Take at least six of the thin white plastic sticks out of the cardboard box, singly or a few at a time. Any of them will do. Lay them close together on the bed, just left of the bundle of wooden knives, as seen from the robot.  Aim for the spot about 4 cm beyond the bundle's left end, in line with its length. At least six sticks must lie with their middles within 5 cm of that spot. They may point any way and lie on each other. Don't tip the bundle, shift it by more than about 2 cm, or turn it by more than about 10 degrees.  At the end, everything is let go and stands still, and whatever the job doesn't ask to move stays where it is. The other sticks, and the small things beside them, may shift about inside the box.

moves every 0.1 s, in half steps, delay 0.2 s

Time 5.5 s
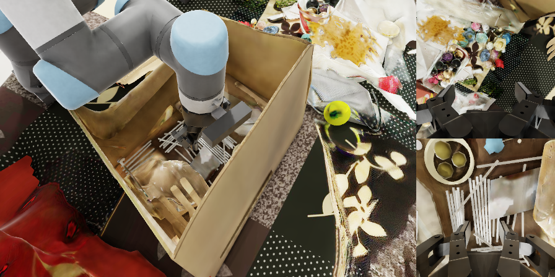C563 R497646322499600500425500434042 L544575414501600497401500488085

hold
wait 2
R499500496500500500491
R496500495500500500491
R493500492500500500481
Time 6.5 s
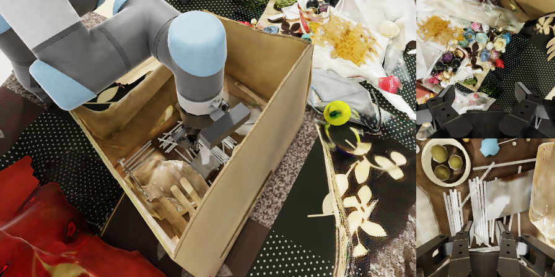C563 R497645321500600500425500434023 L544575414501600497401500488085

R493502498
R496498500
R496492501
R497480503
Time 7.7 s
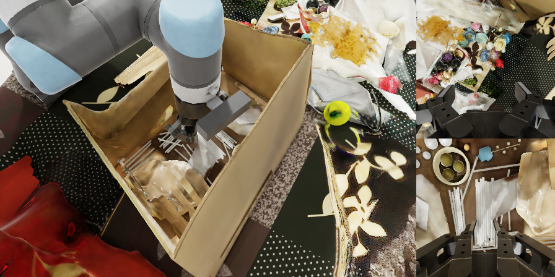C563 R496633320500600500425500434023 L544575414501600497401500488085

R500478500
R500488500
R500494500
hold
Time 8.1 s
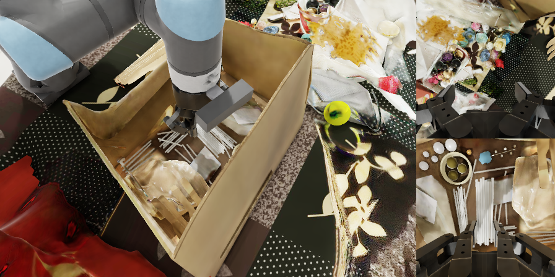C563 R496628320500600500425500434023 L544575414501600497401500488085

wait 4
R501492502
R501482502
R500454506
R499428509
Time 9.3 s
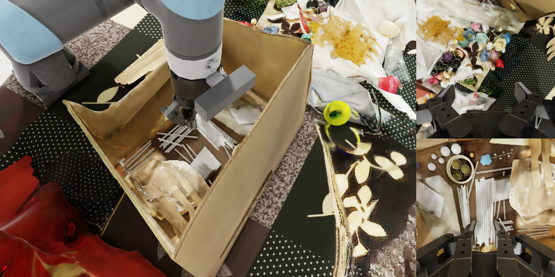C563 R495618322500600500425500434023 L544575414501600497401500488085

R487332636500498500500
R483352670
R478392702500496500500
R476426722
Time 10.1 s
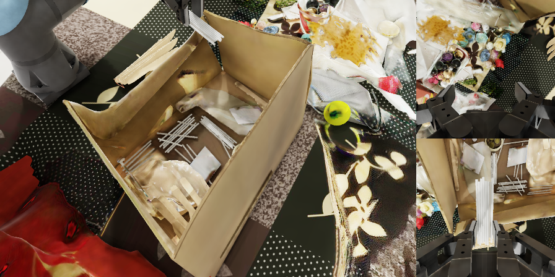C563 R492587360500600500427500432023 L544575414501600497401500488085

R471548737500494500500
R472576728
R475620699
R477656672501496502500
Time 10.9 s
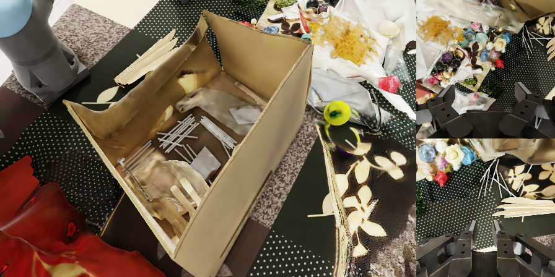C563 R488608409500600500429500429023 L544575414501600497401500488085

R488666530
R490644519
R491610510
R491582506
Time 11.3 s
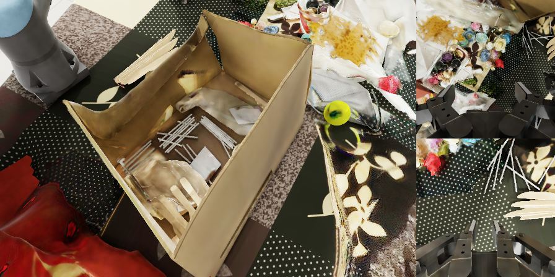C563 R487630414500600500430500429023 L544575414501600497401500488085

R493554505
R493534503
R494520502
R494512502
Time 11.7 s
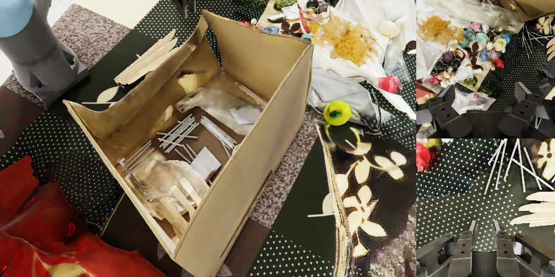C563 R487639415500600500430500429023 L544575414501600497401500488085

R494510502
R494508502
R494506502
R496504501
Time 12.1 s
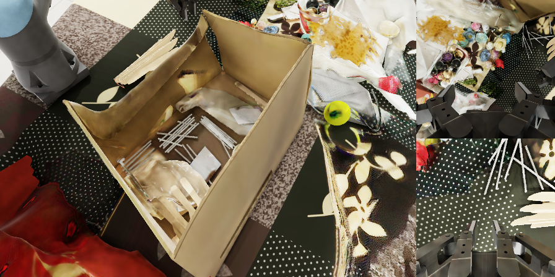C563 R487640415500600500430500429023 L544575414501600497401500488085

hold
hold
hold
hold
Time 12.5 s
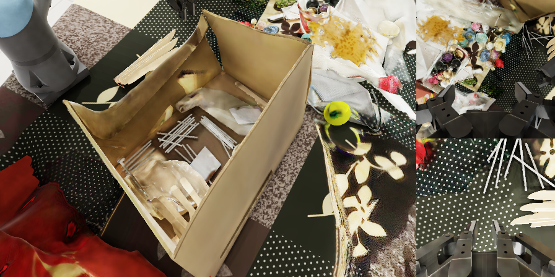C563 R486640415499600500430500429023 L544575414501600497401500488085

hold
R506502493499506498505
R510504487499510498505
R522512468499524498505
R533520448500536500505
R541530435500540500500
R547538428500542500500
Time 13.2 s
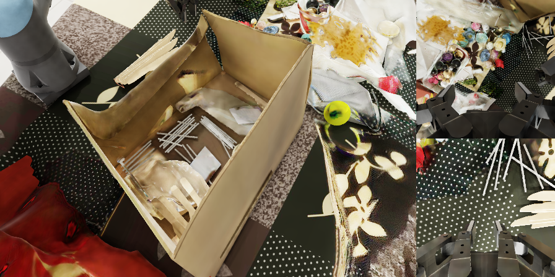C563 R488641413500600500426500433027 L544575414501600497401500488085

R543542434500532500500
R539544442500524500500
R530538456500514500500
R522532468500508500500
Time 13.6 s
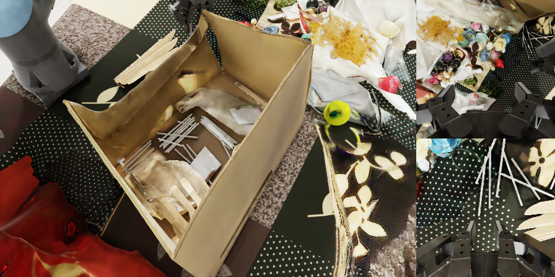C563 R493646405500600500416500446028 L544575414501600497401500488085

R515520479
R510512487
R506506493
R505502496
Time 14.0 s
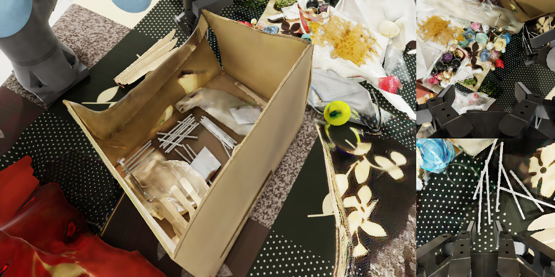C563 R495649402500600500414500448028 L544575414501600497401500488085

R503500497
R503500497
hold
hold
hold
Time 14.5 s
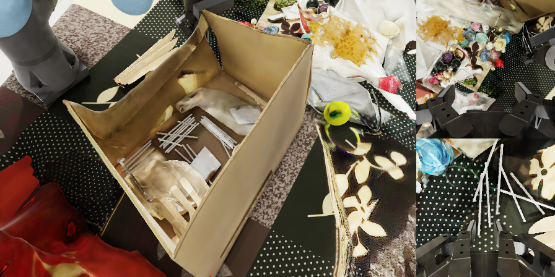C563 R495650401500600500414500449028 L544575414501600497401500488085

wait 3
R500502500
R500506500
R500512500
R498518501
R498518501
R496518501
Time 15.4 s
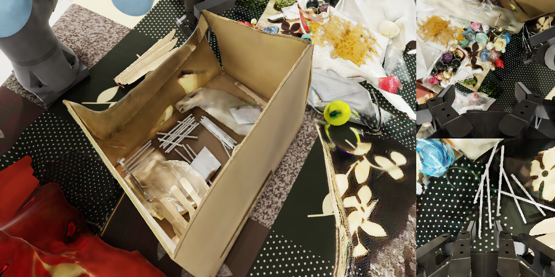C563 R496650401500600500414500449028 L544575414501600497401500488085

R496514501
R496512501
R496508501
R494506502
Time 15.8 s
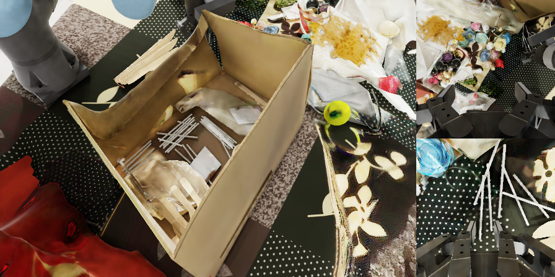C563 R496652401500600500414500449028 L544575414501600497401500488085

R494504502
R494504500
R494502502
R496502501
hold
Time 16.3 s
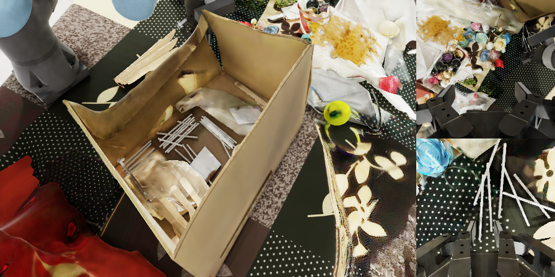C563 R496653401500600500414500449028 L544575414501600497401500488085

hold
hold
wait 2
R500500500500500500473
R500500500500500500473
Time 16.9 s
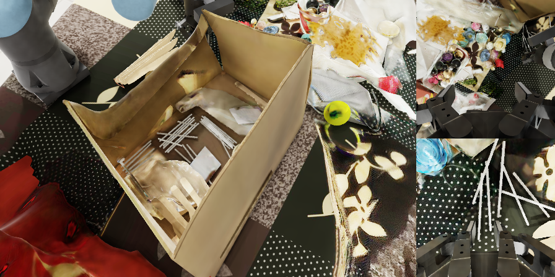C563 R495653401500600500414500449028 L544575414501600497401500488085

R500500500500500500473
hold
R500500500500500500487
hold
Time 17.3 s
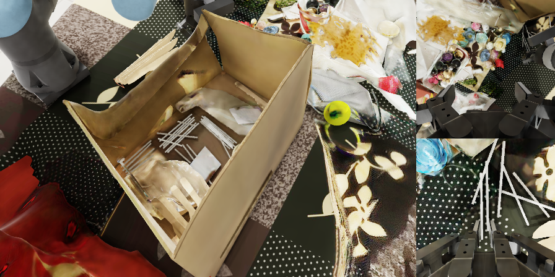C563 R495653401500600500414500449004 L544575414501600497401500488085

hold
hold
hold
hold
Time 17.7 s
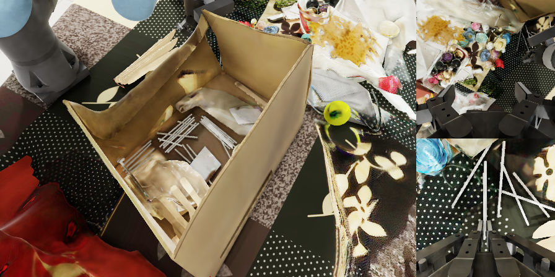C563 R495653402500600500414500449004 L544575414501600497401500488085

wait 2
R497498503
R495498509
R488494520
R480492531
R472482550500496500496
R467474563500492500496
R460476574499482498496
R455480582499474498496
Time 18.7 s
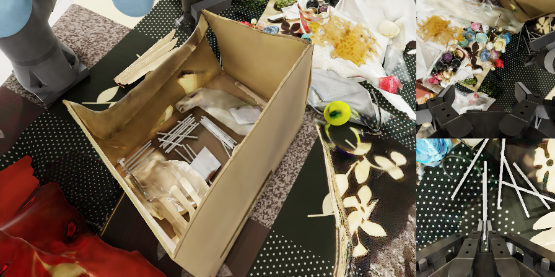C563 R493652406499600500415499448004 L544575414501600497401500488085

R457488577499474498496
R459496572500474500496
R468500556500480500496
R476500542500486500496
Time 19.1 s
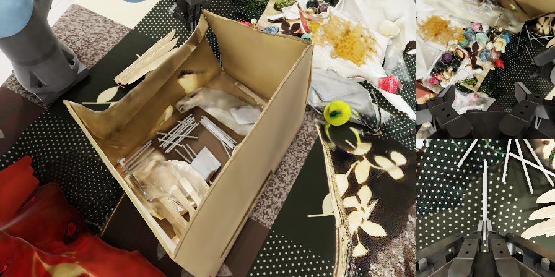C563 R488650415500600500420500440004 L544575414501600497401500488085

R484500526500492500496
R491500514
R495500509
R498498505
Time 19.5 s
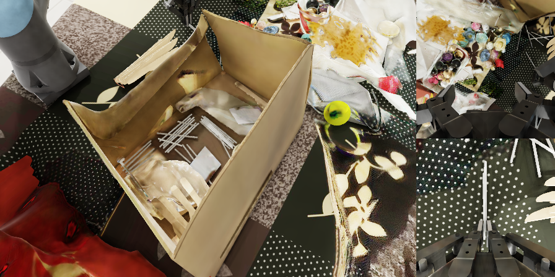C563 R485650420500600500423499436004 L544575414501600497401500488085

R499498503
hold
hold
hold
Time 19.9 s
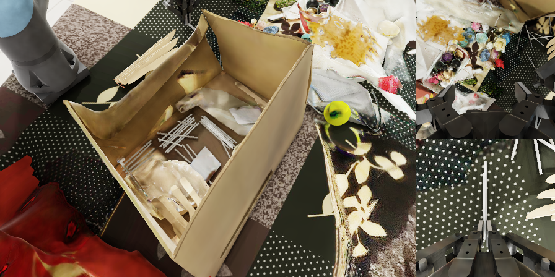C563 R485650421500600500424499435004 L544575414501600497401500488085

R500506500
R500512500
R502516499
R500518500
R500516500
R500512500
R500508500
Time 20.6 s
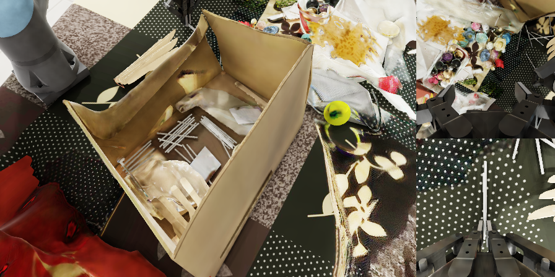C563 R485652421500600500424500435004 L544575414501600497401500488085

R500504500
hold
hold
R500502500500500500514
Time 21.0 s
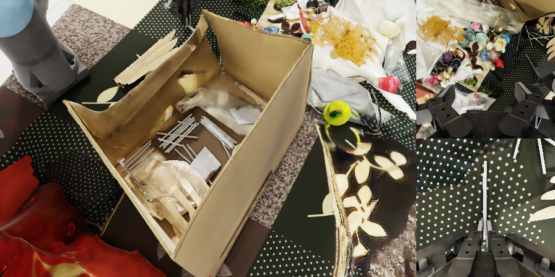C563 R485652421500600500424500435004 L544575414501600497401500488085

R500502500500500500508
R500500500500500500508
R500500500500500500508
hold
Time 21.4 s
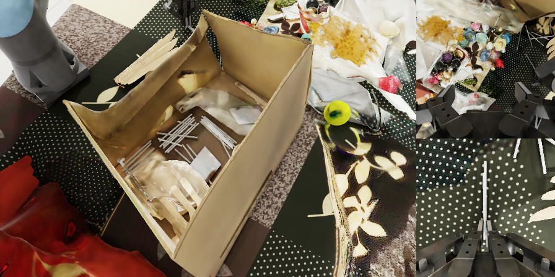C563 R485653421500600500424500435014 L544575414501600497401500488085

hold
hold
hold
hold
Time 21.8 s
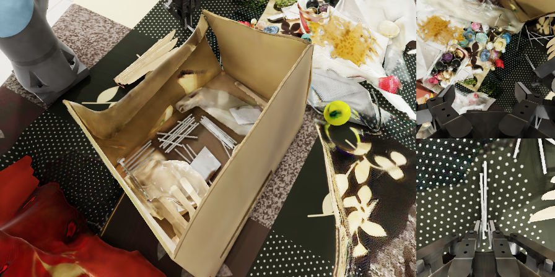C563 R485653421500600500424500435012 L544575414501600497401500488085

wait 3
R499492498
R501484497
R511468489500484500500
R521452481502468499500
R536450466502430499500
R546454454502396499500
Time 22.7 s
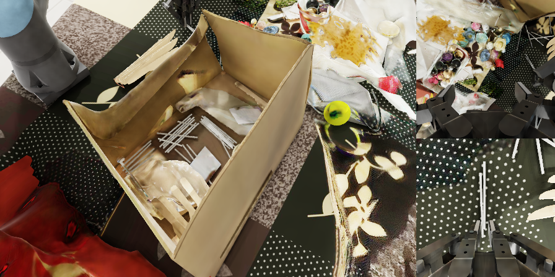C563 R485650420499600500426499433012 L544575414501600497401500488085

R552464447501368497500
R555474444499350498500
R555482444499342498500
R556488446499336498500
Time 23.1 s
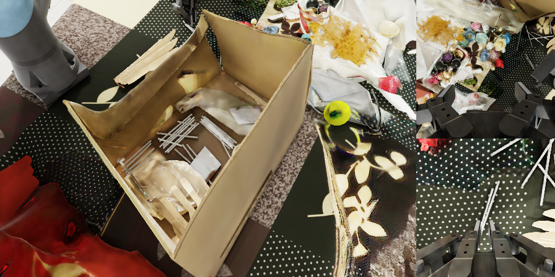C563 R490646415500600500461500408012 L544575414501600497401500488085

R556492446500334500500
R556494446500330500500
R555496444500328500500
R557496443500326500500
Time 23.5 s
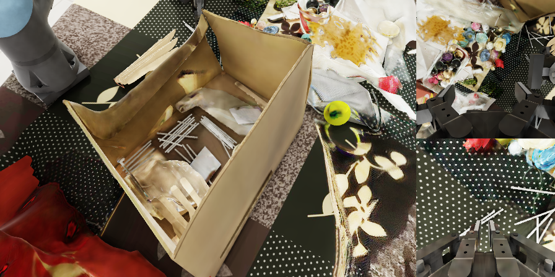C563 R496644409500600500525500403012 L544575414501600497401500488085

R561500437500322500500
R564504434500320500500
R562518435500342500500
R559530438500364500500
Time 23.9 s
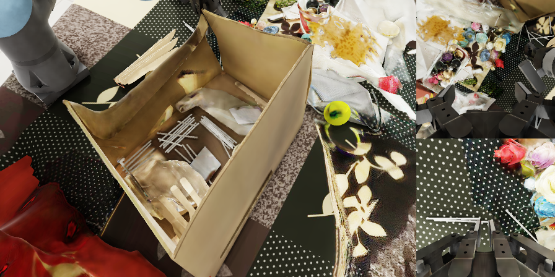C563 R502644403500600500578500438012 L544575414501600497401500488085

R547536451500400500500
R534536465500436500500
R522526479500466500500
R515516488499484498500
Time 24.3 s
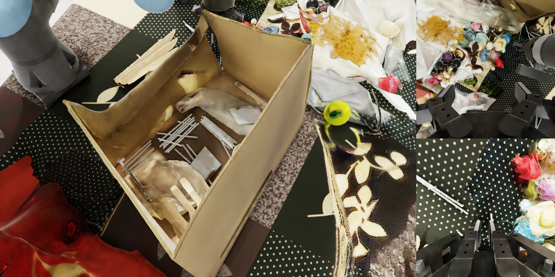C563 R507647397499600500599501485012 L544575414501600497401500488085

R510508492499492498500
R507504495
R505502496
R505502496
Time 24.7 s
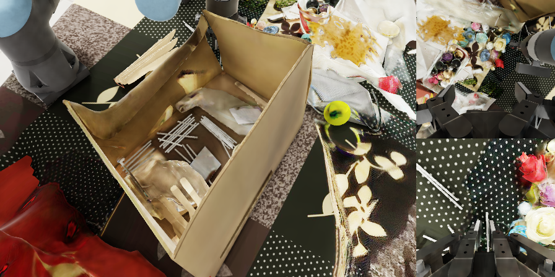C563 R509649396500600500600500492012 L544575414501600497401500488085

R503502497
hold
hold
hold
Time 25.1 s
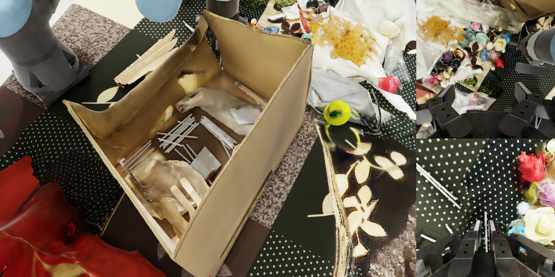C563 R509650396500600500600500493012 L544575414501600497401500488085

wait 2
R502502499
R502508499
R502514499
R502518499
R500518500
R500516500
R498512501
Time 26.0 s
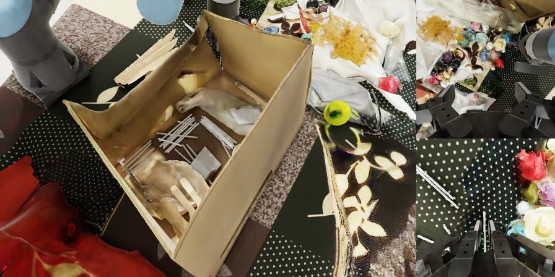C563 R510651395500600500600500493012 L544575414501600497401500488085

R498510501
R496508501
R496506501
R496504501
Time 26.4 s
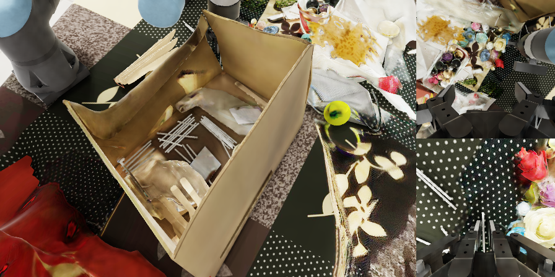C563 R510652395500600500600500493012 L544575414501600497401500488085

R496502501
R496502501
R496502501
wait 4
R500498500500500500488
R500498500500500500488
